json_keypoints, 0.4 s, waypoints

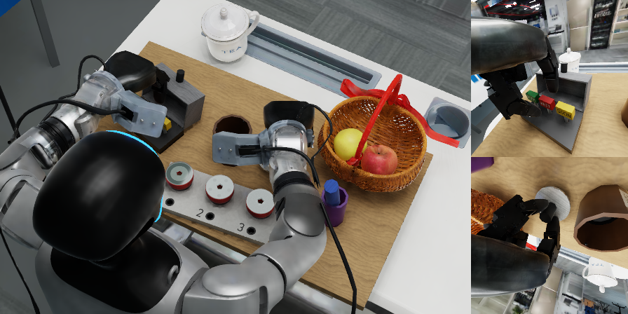R 405 -27 98, 8 -10 -99, 77 64 0, 19, tips 13 74 133, 9 98 126, -39 46 65. L 370 218 117, 10 -8 -99, -96 26 -12, 36, tips -1 -61 124, 3 -109 126, -41 -44 58. Camera -313 -317 1216, 50 26 -83, 46 -89 0
{"right": {"points": [394.7, -15.2, 216.7, 389.5, -39.4, 97.7, 419.5, -14.6, 97.7], "thumb": [13.0, 74.0, 133.0], "index": [9.3, 98.2, 125.7], "middle": [-39.5, 45.9, 65.0]}, "left": {"points": [357.8, 227.3, 235.5, 343.6, 224.9, 113.1, 397.0, 210.5, 119.9], "thumb": [-1.3, -61.4, 124.0], "index": [2.7, -109.5, 125.9], "middle": [-41.1, -44.2, 58.3]}}

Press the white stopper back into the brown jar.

{"right": {"points": [393.9, -17.9, 236.8, 394.5, -37.3, 117.8, 412.8, -22.1, 117.8]}, "left": {"points": [357.7, 225.2, 225.9, 344.6, 223.8, 103.9, 394.6, 209.9, 109.8], "thumb": [-1.4, -60.9, 124.0], "index": [2.5, -110.1, 126.0]}}
